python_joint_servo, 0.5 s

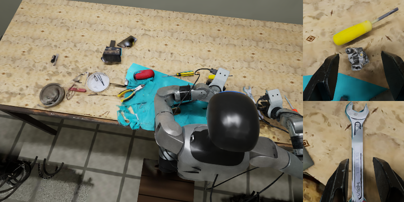R joints 11 -65 -17 -25 59 53 15, 256 -261 31, 62 24 -75, 36 -93 0, 27. L joints -68 22 -62 -9 -105 28 79, 322 -58 54, 71 -24 -66, -32 -95 -1, 49. Camera -138 174 860, 38 5 -92, 14 -99 0
right.servo_j([0.184, -1.141, -0.302, -0.430, 1.021, 0.933, 0.269])
right.gripper.move(0.027)
left.servo_j([-1.190, 0.382, -1.083, -0.165, -1.832, 0.488, 1.373])
left.gripper.move(0.049)

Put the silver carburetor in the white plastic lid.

right.servo_j([0.176, -1.248, -0.533, -0.467, 1.243, 1.122, 0.251])
right.gripper.move(0.028)
left.servo_j([-1.082, 0.334, -1.056, -0.075, -1.681, 0.543, 1.272])
left.gripper.move(0.048)
